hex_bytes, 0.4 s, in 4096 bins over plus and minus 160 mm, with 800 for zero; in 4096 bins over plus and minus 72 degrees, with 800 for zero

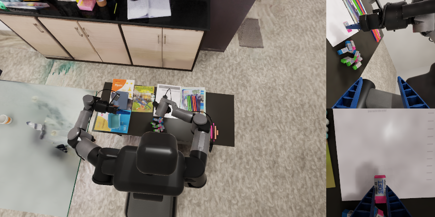R 16 1210 354, 3 98 21, 99 0 -12, 16. L -243 1050 290, 96 24 -15, 17 -91 -39, 54. Camera 1266, 1 95 30, 100 -1 0

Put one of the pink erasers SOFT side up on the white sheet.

7A88089308027F97F2FD480080080080080080075A
